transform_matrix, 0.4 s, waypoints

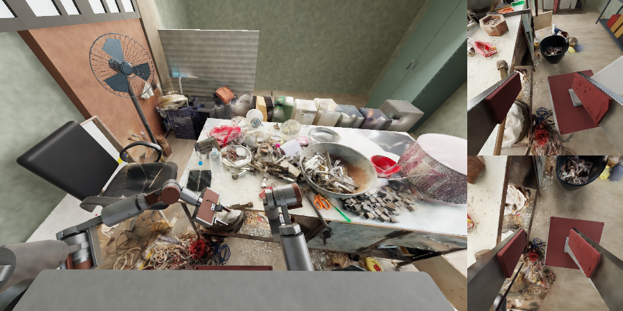R 331 -192 122, 4 -25 -97, -99 -11 -1, 52. L 373 37 137, -14 -75 -65, -98 18 0, 61. Base. Camera 62 0 863, 71 0 -70, 1 -100 0
right matrix: 0.109 -0.993 0.036 0.331 -0.961 -0.114 -0.253 -0.192 0.256 -0.007 -0.967 0.122; gripper: 0.052
left matrix: -0.114 -0.984 -0.135 0.373 -0.641 0.177 -0.747 0.037 0.759 0.002 -0.651 0.137; gripper: 0.061
base: 0.000 0.000 0.000

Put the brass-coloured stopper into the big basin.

right matrix: 0.108 -0.993 0.037 0.331 -0.961 -0.114 -0.253 -0.192 0.256 -0.008 -0.967 0.122; gripper: 0.050
left matrix: -0.113 -0.984 -0.135 0.373 -0.641 0.176 -0.747 0.037 0.759 0.003 -0.651 0.137; gripper: 0.059
base: 0.016 0.012 0.005
